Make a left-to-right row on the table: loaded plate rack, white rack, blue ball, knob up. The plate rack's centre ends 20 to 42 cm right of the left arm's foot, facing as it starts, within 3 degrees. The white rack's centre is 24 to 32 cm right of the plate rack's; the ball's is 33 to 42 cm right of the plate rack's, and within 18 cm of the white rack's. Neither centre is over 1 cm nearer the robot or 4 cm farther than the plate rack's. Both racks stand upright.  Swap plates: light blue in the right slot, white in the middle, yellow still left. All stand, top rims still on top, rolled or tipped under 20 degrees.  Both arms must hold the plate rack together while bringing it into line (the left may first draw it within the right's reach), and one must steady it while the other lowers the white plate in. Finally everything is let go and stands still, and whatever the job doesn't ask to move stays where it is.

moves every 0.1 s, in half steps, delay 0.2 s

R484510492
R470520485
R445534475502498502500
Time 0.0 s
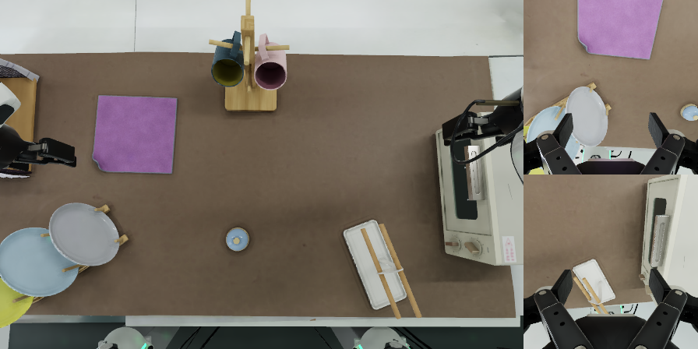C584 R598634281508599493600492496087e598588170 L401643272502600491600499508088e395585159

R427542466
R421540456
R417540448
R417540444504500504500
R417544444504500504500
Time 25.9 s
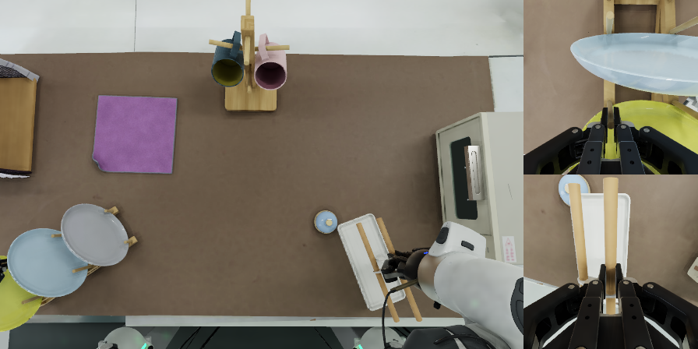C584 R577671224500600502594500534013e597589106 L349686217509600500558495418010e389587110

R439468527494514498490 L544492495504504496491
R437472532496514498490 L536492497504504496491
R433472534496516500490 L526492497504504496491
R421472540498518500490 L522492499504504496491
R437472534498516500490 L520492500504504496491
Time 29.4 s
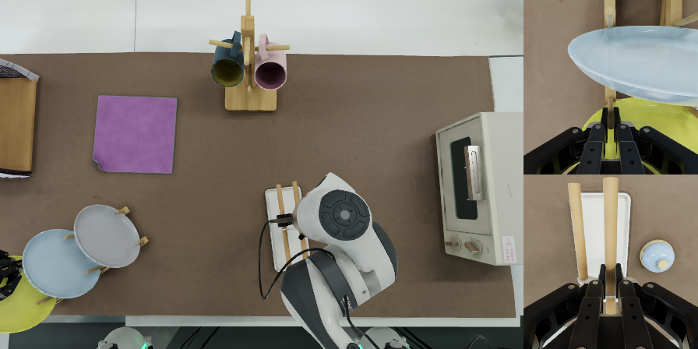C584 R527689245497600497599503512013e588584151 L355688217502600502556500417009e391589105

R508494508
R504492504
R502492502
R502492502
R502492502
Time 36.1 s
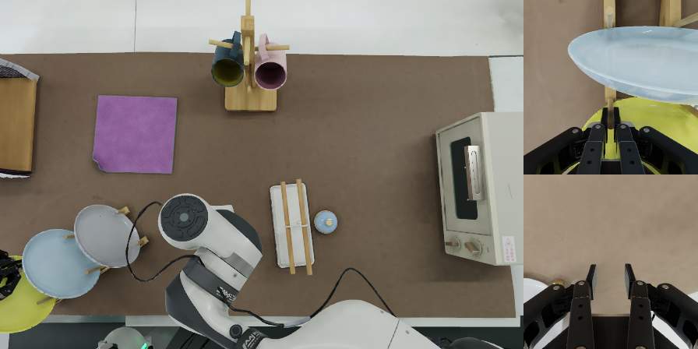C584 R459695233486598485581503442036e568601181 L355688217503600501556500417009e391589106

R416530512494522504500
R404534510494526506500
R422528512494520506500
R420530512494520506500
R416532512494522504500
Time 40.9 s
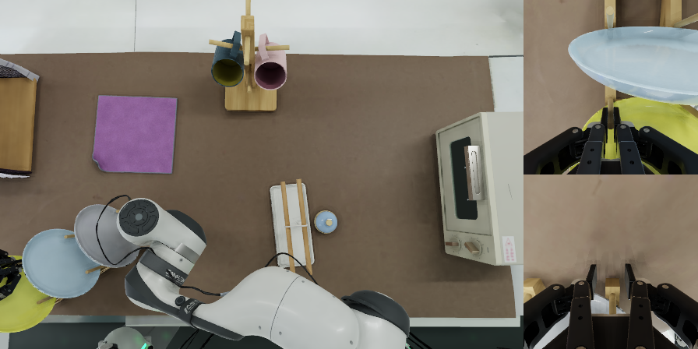C584 R422718231474595482556500417036e544629189 L355688217503600502556500417009e391589106

R480498484
R486498494
R490500500
R494502504
R494504504500500500464
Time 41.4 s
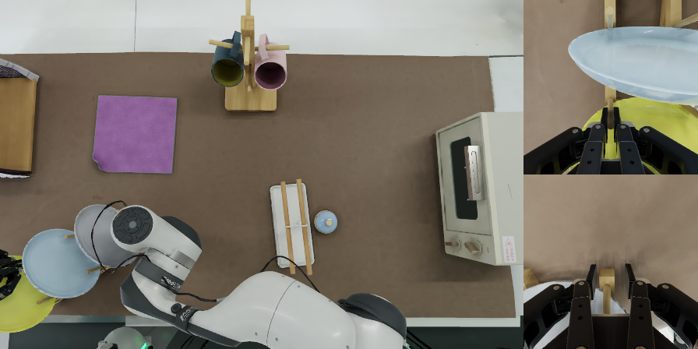C584 R420718227474595482556500417036e543629187 L355688217503600502556500417009e391589106

R494504504500500500464
R494504502500500500466
R494506500500500498482
R494506500500500498482
R494504500500500500482
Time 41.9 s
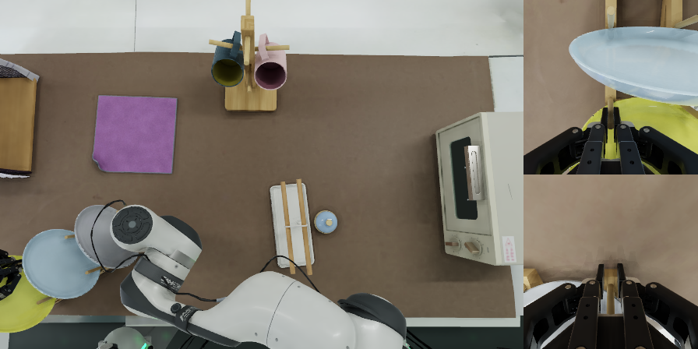C584 R420717228474595483556500417018e543629187 L355688217503600502556500417009e391589106

R494504500
R494504500
R494504500
R494504500
R506496502 L512490502
R518486504 L524480503
R542482509 L548476507
R566478512 L572472510
R592478514 L596476512
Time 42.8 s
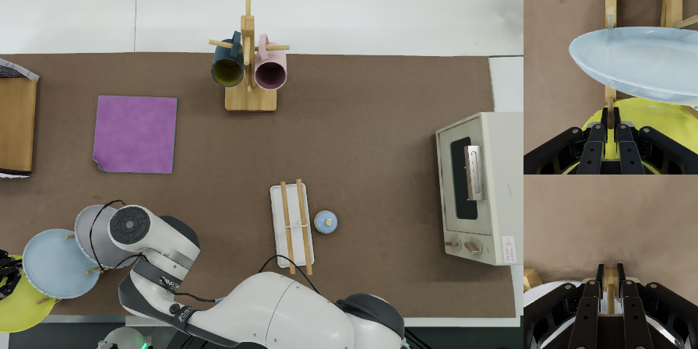C584 R420717228475595483556500417018e543629187 L356687217502600502556500417009e391589106

R612478511 L614480511
R622478505 L620484505
R624478499 L622488501
R622478495496498504490 L620490497
R622478493 L618492495
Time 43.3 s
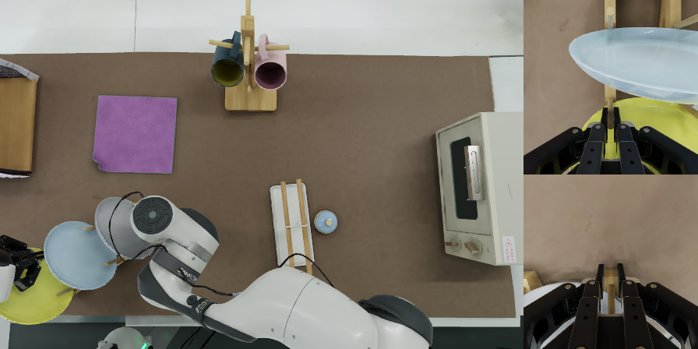C584 R433717234476596484556500417018e550621189 L370685222500600501557501418009e391589107

R620480491 L616492493
R620480491498498506490 L616494495
R620480491 L614494495
R620482493 L614496497
R620482493 L614498501
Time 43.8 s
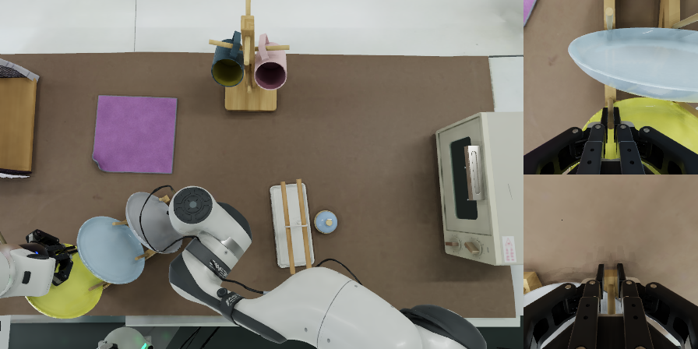C584 R451717237477596483557499418018e561611188 L388684225501600501557501418009e390589107

R618482495 L612498505
R618482497 L610500507
R612482495 L602500512
R590482492 L580500510
R580482490500504504490 L568502510
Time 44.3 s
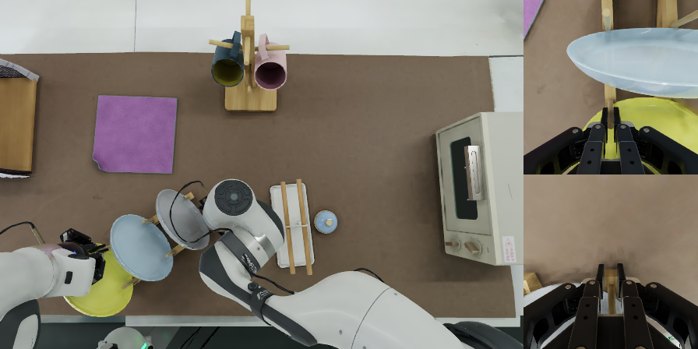C584 R470716240477596482558498418018e570603186 L407684226501600503557502418009e390588108

R570484490500504504490 L558502509
R564486490500504506490 L554502509
R558486491502502506490 L550502507
R550486489502502506490 L542502505
R546486487 L536504503
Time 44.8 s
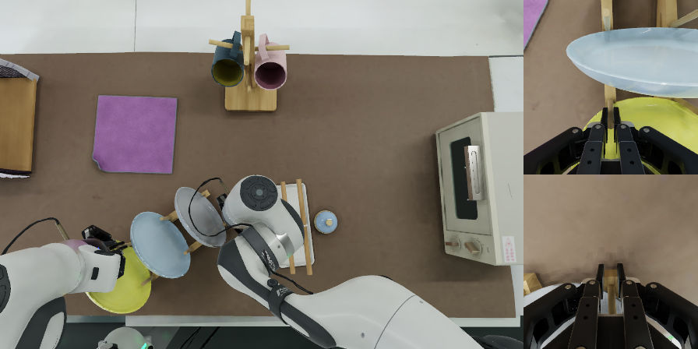C584 R480716241477595481557498418018e575599183 L417684228502600503556501417009e390587112

R542488487 L534506501
R542488487 L532506501
R542490487 L534506503
R542490487 L534506503
R536488487 L528506503
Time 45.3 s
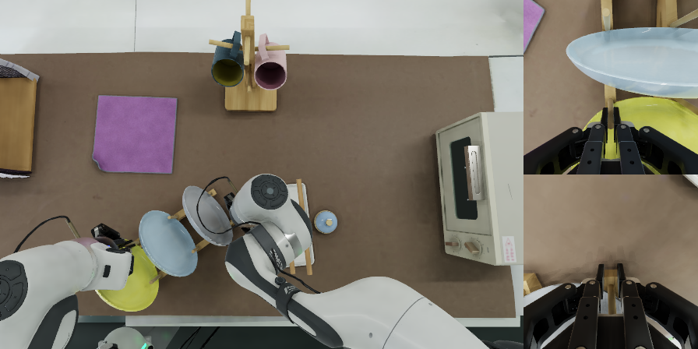C584 R484717242477595481557498418018e577598182 L421685229502600503556501417009e391586114

R532486485 L524504501
R528486485 L520504500
R524486483 L518502500
R524486483 L516502500
R524486483 L516502500
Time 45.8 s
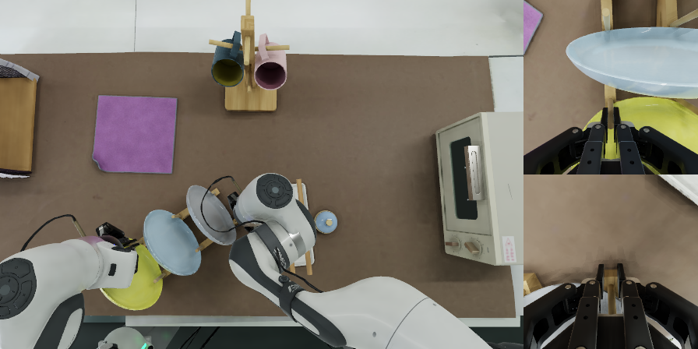C584 R486717242477595481557498418018e578597182 L423685229502600503556501417009e391586116

R522486485 L516502500
R518488486 L512502500
R510494484 L506504500
R502498486
R496502490
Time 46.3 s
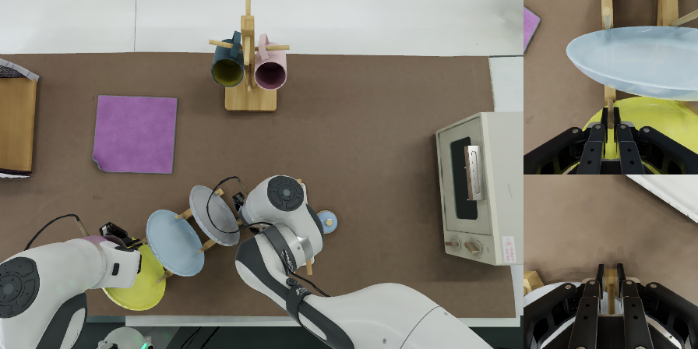C584 R489716242474595483556500417018e579595179 L425685229503600502556500417009e391585116

R492504494
R490504496 L498496502
R490502498 L498494502
R490502498 L498496502
R492510498 L498502502
R492516498 L498508502
R492516498 L498508502
R492516498 L498508502
R492514500498500500518 L498508504502498500525
R492514500498500500518 L498506504504498500525
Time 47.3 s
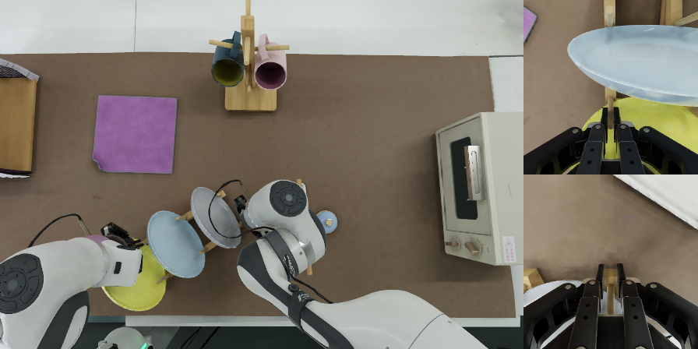C584 R490715240475595483556500417018e580594178 L426686229502600501556499417009e392585117

R492512500498500500518 L498506504504500500525
R496510506498500500510 L496506496500502500514
R504510512 L496508490
R506510512 L496508490
R506510510 L496508490
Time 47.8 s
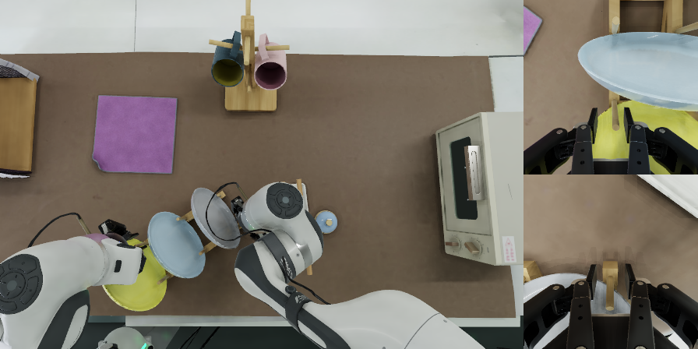C584 R488716239474595483557501418036e580595178 L426686230503600503557500418034e392585118

R506506508 L496508492
R506502504 L496504494
R504498500 L498502496
R506496500
R506494500
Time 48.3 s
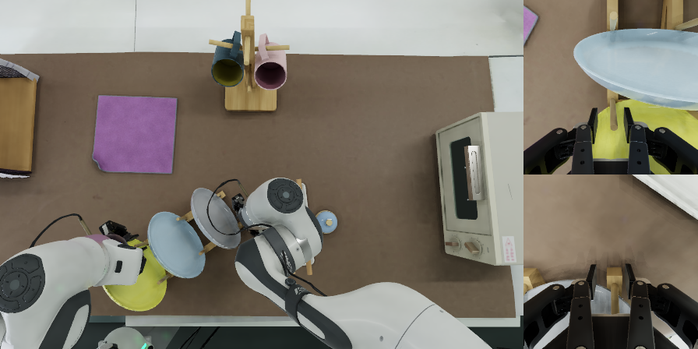C584 R488718240474595482556500417036e579596180 L426687229503600501557500418034e392585118

R508474500 L498476500
R512452502 L498456500
R518410504 L500412500
R526374505504498498500 L500370500502498500500
R530346497508492500534 L508344504500486504536
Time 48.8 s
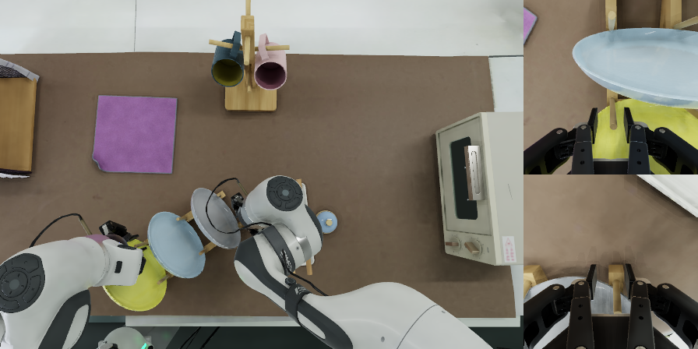C584 R488715241474595481557499418036e580595179 L426686229503600501556499417034e392585117

R532332487510484502534 L514336504498476508536
R529350471514474506533 L522376507496464512534
R523374459518468506519 L528420513494456514522
R519416462516474506507 L520460516494462514510
R515448452516470506500 L525488521490458516500
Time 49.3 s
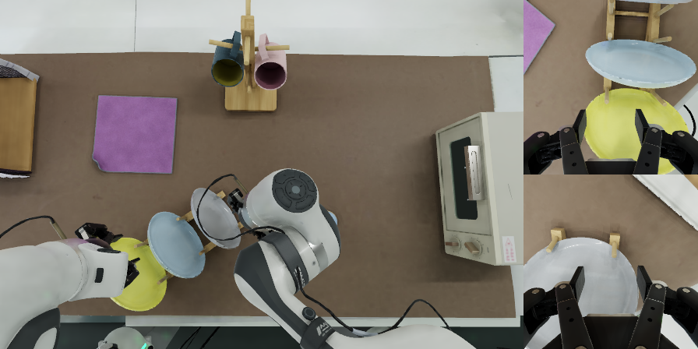C584 R491689242474595483565504424067e583589167 L430663229501600500564499423065e392586115

R513468446518464506500 L529498527486454518500
R511482438522458507500 L535500531486448518500
R508486434524456507500 L539500535486446520500
R508488432526456507500 L539498535486446520500
R508488434528456507500 L537496535487444522500
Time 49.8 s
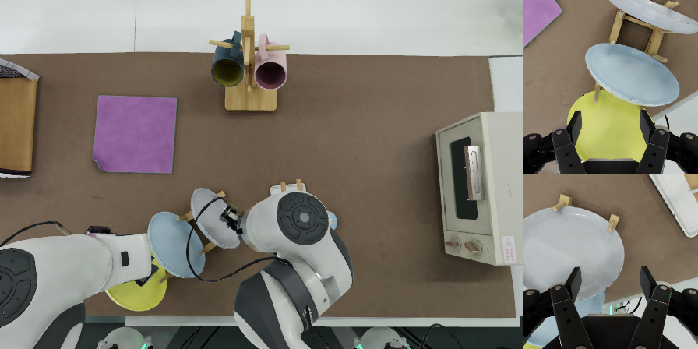C584 R490678235473595487581515444070e585585156 L437661229495600494582500442070e397584122

R506488434528458509500 L535496535487444522500
R506490436530458509500 L535494537487444524500
R509490438530458509500 L533494539489446524500
R511490438530456509500 L533494539489446524500
R511490440528456509500 L535496539489446524500
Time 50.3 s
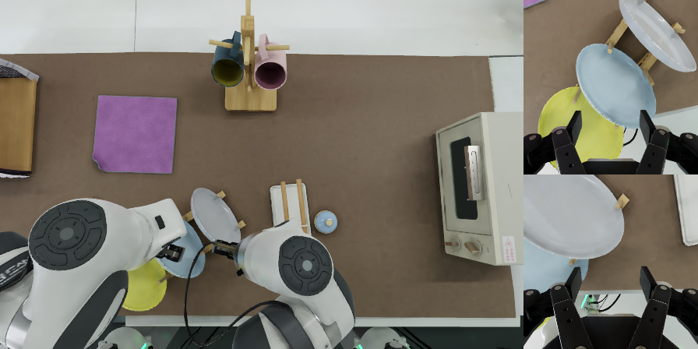C584 R488675224470595492593527475070e587583144 L446662232491598482596504472070e401583136

R511490440528458509500 L535496539489446524500
R511502446528460509500 L535496539489446524500
R513514450528460511500 L535496539489446524500
R517536466524468509500 L535498539489446524500
R520552480518478506500 L535498539489446524500
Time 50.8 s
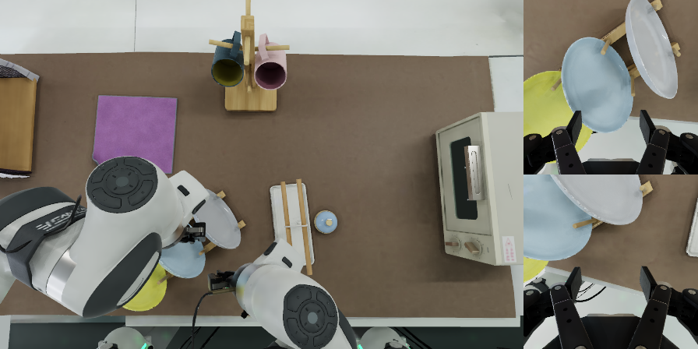C584 R486673213466594496594534509070e590583134 L455663234489595470599512504070e404584151

R522544491512490504500 L523496533492462520500
R518528496508498502500 L525496531492462520500
R514514498 L527496529492462518500
R510506498 L525494525494466518500
R510504498 L525496523494468516500
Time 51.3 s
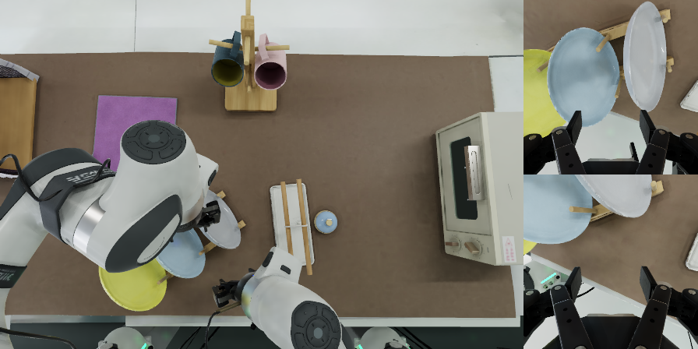C584 R487679210464593499590535525070e591583131 L462664237490592461593522529070e406587164

R510504498 L523496521494470514500
R512504498 L520496520494472514500
R510502498 L518494518494474512500
R508498498 L514494516494478510500
R506496498 L516494516494478508500
